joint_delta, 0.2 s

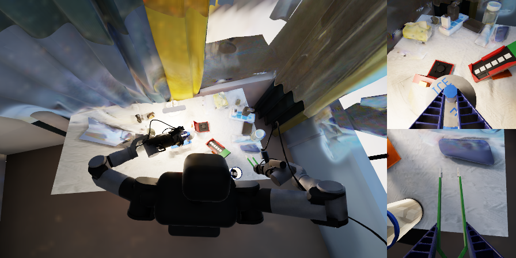R joints -30 -126 79 -136 -74 13 -66, 170 -396 140, 27 14 -95, 18 -98 -9, 38. L joints -30 70 -50 -125 56 19 88, 361 52 183, 42 -76 -50, -87 -49 1, 18. Camera 42 21 1297, 30 0 -95, 3 -100 1

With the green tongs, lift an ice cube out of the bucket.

R455516406486422658573496 L500500500500500500500482
